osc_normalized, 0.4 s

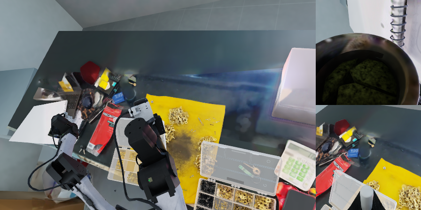R 428 167 346, 57 68 -46, 62 -72 -30, 5. L 268 841 77, -26 91 -33, 6 -32 -94, 71. Camera 322 -140 875, 25 43 -87, 30 -89 -35

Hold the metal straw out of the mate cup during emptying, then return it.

[0.000, 0.000, 0.000, 0.000, 0.000, 0.000, 1.00, 0.030, 0.016, -0.001, -0.090, 0.232, -0.093, 0.36]
